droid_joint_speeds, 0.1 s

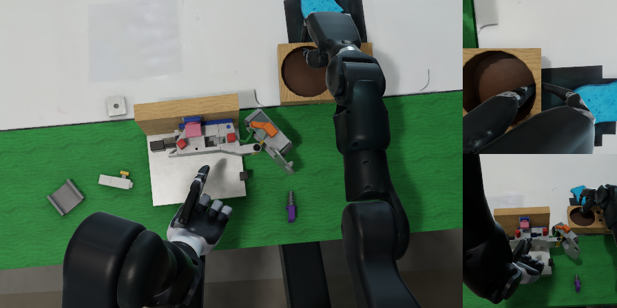R joints -68 -6 -20 66 -83 2 35, 654 -130 40, 0 26 -97, 100 0 0, 6, tips 7 101 170, 9 128 182, -6 94 121, -25 98 124, -43 98 120. L joints -124 12 -146 -38 99 -16 -34, 420 59 154, 96 -30 0, 1 3 -100, 21, tips 5 116 163, 5 163 167, 14 113 108, 34 116 106, 51 119 104. Camera 306 23 1218, 13 -1 -99, -5 -100 0

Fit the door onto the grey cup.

[0.01, -0.01, -0.02, 0.00, 0.05, -0.04, -0.01, 1.00, 0.000, 0.000, 0.000, 0.000, 0.000, 0.000, 0.000, 0.000, 0.000, 0.000, 0.000, 0.000, 0.000, 0.000, 0.000, 0.00, 0.00, 0.00, 0.00, 0.00, 0.00, 0.00, 0.78, 0.000, 0.000, 0.000, 0.000, 0.000, 0.000, 0.000, 0.000, 0.000, 0.000, 0.000, 0.000, 0.000, 0.000, 0.000]
